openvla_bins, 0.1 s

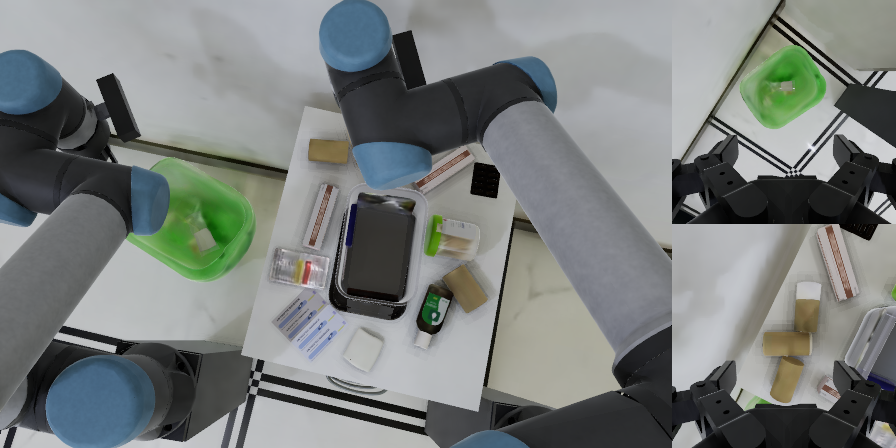R 45 -163 900, 9 12 99, 24 96 -14, 85. L -359 -106 956, 0 20 98, 40 90 -18, 85. Camera 1003, 0 -19 -98

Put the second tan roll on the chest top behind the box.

128 128 128 128 128 128 255 128 128 128 128 128 128 254
